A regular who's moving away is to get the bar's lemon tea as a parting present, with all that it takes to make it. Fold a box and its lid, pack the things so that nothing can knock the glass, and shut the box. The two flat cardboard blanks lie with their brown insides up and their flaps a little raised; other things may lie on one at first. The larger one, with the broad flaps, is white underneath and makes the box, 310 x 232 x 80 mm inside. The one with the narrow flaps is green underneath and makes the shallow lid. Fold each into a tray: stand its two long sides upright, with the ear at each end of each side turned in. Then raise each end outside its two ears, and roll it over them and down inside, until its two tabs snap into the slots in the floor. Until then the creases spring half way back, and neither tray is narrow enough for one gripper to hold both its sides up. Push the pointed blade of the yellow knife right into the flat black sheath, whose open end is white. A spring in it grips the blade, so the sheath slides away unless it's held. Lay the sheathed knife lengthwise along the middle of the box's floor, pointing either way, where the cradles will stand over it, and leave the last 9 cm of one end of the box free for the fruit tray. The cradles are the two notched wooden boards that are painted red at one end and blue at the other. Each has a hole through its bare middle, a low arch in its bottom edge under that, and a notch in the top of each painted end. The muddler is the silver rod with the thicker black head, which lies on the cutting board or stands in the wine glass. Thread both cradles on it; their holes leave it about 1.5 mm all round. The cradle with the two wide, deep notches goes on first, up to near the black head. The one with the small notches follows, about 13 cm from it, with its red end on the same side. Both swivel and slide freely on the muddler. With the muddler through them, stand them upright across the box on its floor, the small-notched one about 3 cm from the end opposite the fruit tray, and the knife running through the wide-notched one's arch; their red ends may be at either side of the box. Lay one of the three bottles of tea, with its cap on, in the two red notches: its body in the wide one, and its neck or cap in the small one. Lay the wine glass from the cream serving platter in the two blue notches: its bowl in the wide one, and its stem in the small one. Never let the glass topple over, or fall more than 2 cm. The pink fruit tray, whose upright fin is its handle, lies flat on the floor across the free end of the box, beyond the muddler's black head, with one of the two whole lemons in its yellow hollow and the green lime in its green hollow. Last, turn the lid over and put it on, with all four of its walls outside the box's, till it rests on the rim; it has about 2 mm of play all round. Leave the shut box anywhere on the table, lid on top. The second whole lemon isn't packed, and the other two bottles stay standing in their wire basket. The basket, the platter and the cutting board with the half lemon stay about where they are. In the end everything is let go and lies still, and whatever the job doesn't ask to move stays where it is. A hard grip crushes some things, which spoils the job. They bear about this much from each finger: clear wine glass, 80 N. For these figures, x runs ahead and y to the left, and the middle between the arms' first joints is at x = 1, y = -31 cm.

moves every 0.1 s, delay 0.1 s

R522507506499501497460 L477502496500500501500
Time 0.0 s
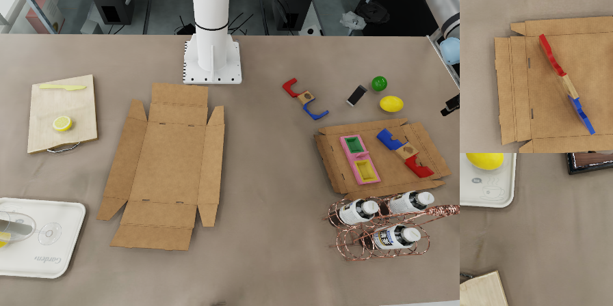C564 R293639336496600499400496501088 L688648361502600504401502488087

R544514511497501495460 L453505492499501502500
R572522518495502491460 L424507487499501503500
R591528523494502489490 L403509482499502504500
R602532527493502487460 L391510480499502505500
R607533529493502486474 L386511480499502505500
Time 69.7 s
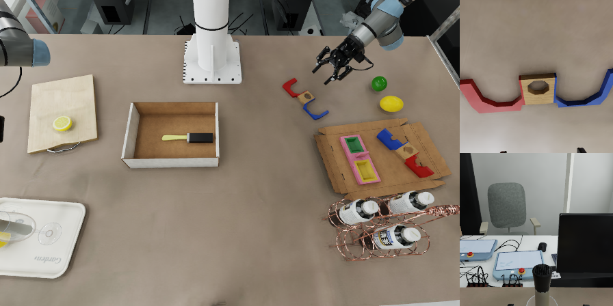C564 R361618296503542409400500496070 L595673419442571461555499416070

L502500500
hold
hold
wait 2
R501510486488500500500 L500523499
R502521472476500500500 L498545498
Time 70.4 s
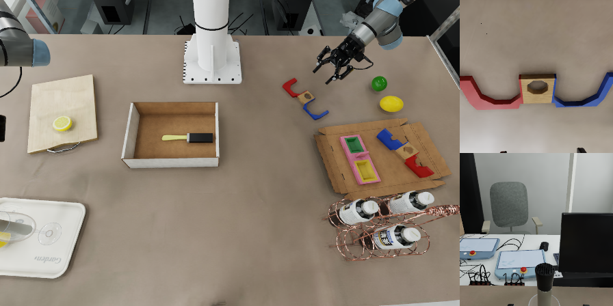C564 R361618296504542409400500496070 L596673419442571460556499417070

R503532459465500500500 L495565497
R504539452459500500500 L493578496
R503532454464500499500 L494567496
R502525458471501499500 L495553497
R501516458482501499500 L497534498
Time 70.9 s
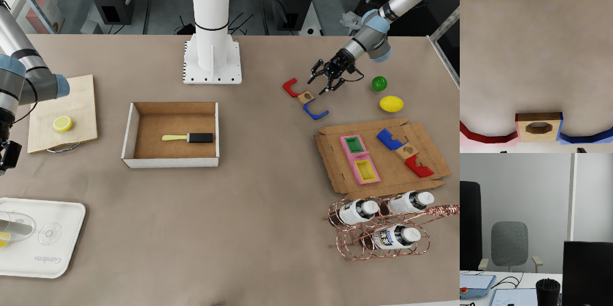C564 R363626284505510401400498495070 L595691419442571460556499417070

R501509457492501499500 L498519499
R501505458 L498510499
R500502460 L498504500
R500501472 L498502499
R500501483 L498500499
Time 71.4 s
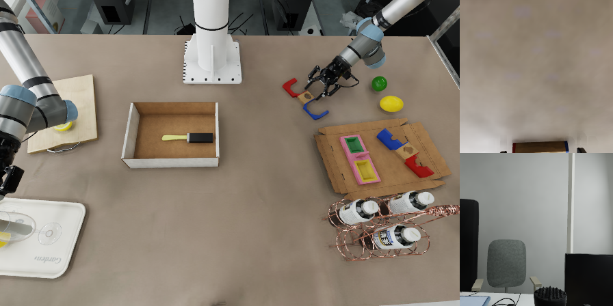C564 R363629271504500400400498496070 L595698419442571460556499417070

R500501492 L498500499
R500501497
hold
hold
hold
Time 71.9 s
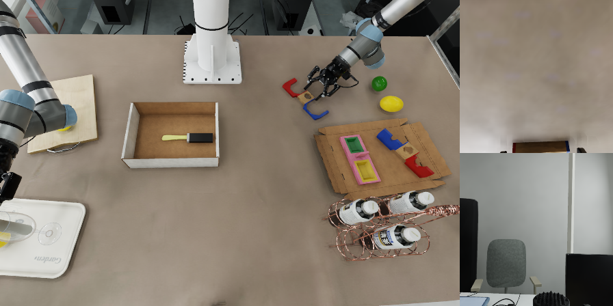C564 R363629269504500400400498496070 L594698418442571460556499417070

hold
R500500499501500500460 L500499501501500500460
R500500499501500500460 L500499501501500500460
R500500500501500500460 L500499501501500500460
hold
R500499501500500500460 L501496500500500500460
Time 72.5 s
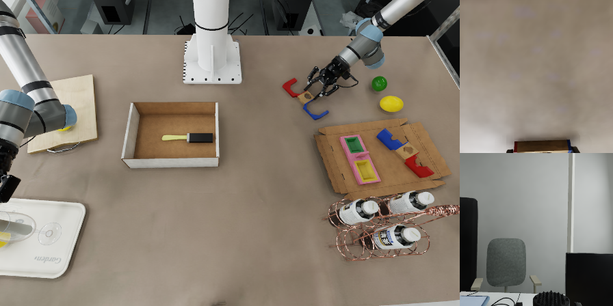C564 R363630268504501400400498496039 L594697419442571461556500417054

R499499500500500500461 L501492500500500500460
R499496500500500500466 L501474499500500500460
R499493500500500500466 L500457499500500500460
R499477501500500500466 L496436498500504498490
R499463501499500499490 L491420497500507497490
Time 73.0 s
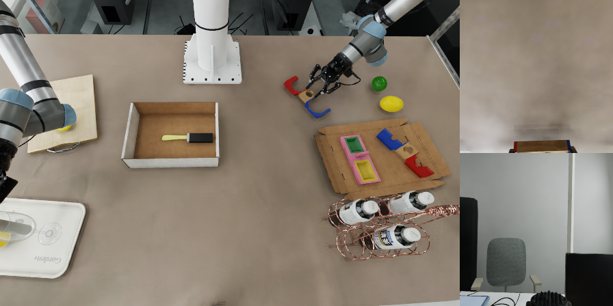C564 R363628269504501400400498496035 L594690418442571461556500417054

R498445502 L476423490501520491490
R497431502499500498490 L462430484502532486490
R498420502 L448451477503545480490
R499413501 L439468473503554477490
R505420503 L433476469504559475490
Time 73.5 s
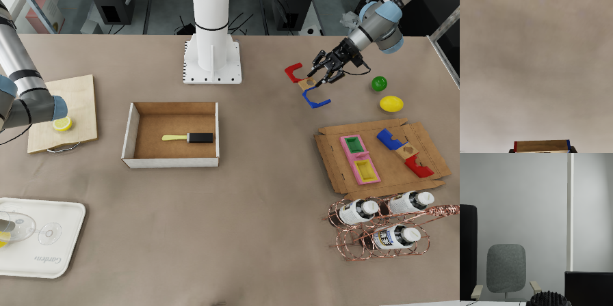C564 R362612269504500400400500496035 L586673415443579476535496406054

R511429506 L431478466504562474490
R527448514501501500490 L431476465502562475490
R541465521 L431475465499561475490
R553486530505505499490 L429475465494562477490
R560502536508508497490 L428477464489564478490
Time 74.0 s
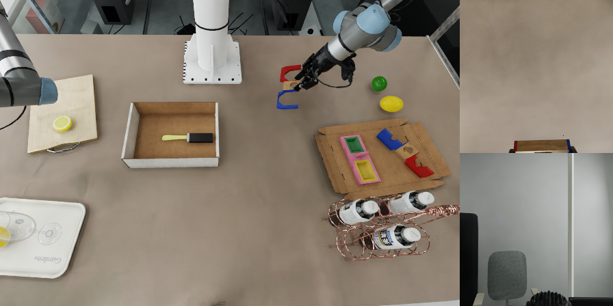C564 R368593271503500400400500497035 L567668406462592507474497403053

R553514539516516495490 L426478464485565479490
R543520540522522493490 L426479464482566479490
R529522537525525492490 L427481465480566481490
R518521534526526492490 L429482466480565482490
R512520532526526492490 L429484466478563486490
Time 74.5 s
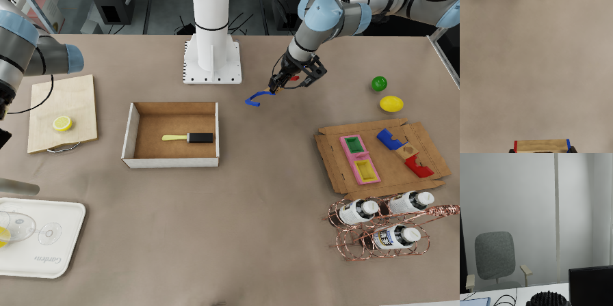C564 R382596282487518403401505514035 L545663395489599508420496440053

R510520531526526492490 L429485465476562490490
R510520531526526492490 L428488465475561495490
R512520532526526492490 L427490464474561499490
R514521534526527490490 L426491465473561502490
R515522536527528489490 L425491465473561504490
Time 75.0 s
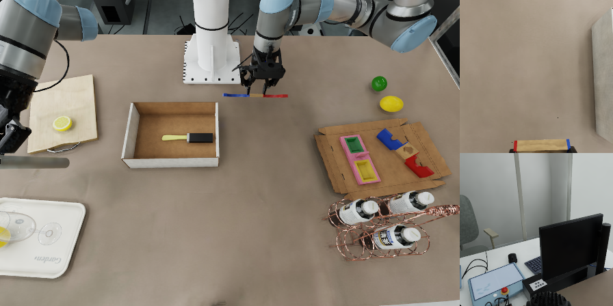C564 R386603291465546418409505541035 L524659384496599486400496501053

R517525540527530485490 L425491465474561507490
R520529544527532482490 L424492465475561509490
R524535550527534478490 L424493466477560514490
R527539554527537474490 L424494466480560518490
R531544559525538471490 L426494466483560521490
